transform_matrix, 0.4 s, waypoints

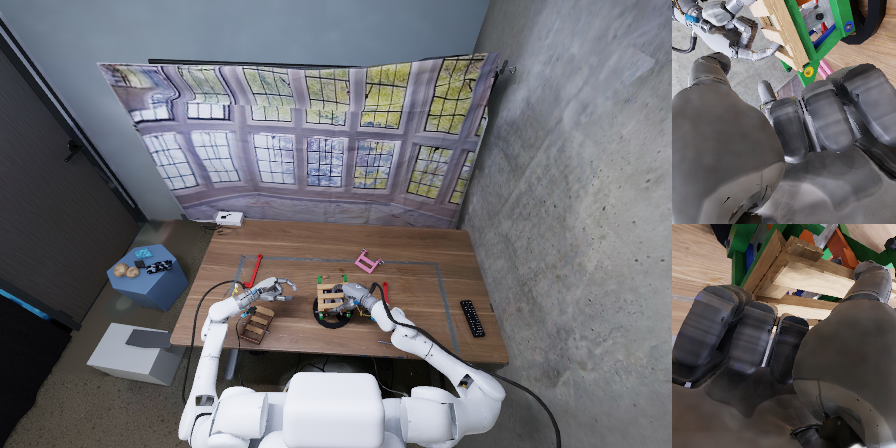R 455 -1 151, -5 49 -87, -100 -10 0, 66, tips -62 -132 234, -58 -210 234, -23 -147 130, -4 -151 127, 16 -156 123. L 448 178 222, -30 -91 -27, 92 -21 -32, 37, tips -70 143 224, -69 189 224, -30 149 127, -9 149 125, 11 154 120. Camera -87 5 1293, 65 0 -76, 2 -100 1
right matrix: 0.084 -0.995 -0.052 0.455 -0.867 -0.099 0.489 -0.001 -0.492 0.004 -0.871 0.151; gripper: 0.066; thumb: -0.062 -0.132 0.234; index: -0.058 -0.210 0.234; middle: -0.023 -0.147 0.130; ring: -0.004 -0.151 0.127; little: 0.016 -0.156 0.123
left matrix: -0.241 0.923 -0.300 0.448 0.348 -0.206 -0.915 0.178 -0.906 -0.325 -0.271 0.222; gripper: 0.037; thumb: -0.070 0.143 0.224; index: -0.069 0.189 0.224; middle: -0.030 0.149 0.127; ring: -0.009 0.149 0.125; little: 0.011 0.154 0.120

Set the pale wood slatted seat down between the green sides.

right matrix: 0.081 -0.995 -0.055 0.454 -0.866 -0.098 0.490 -0.001 -0.493 0.008 -0.870 0.143; gripper: 0.023
left matrix: -0.241 0.923 -0.300 0.448 0.348 -0.207 -0.914 0.178 -0.906 -0.325 -0.272 0.222; gripper: 0.040; thumb: -0.071 0.143 0.224; index: -0.069 0.188 0.224
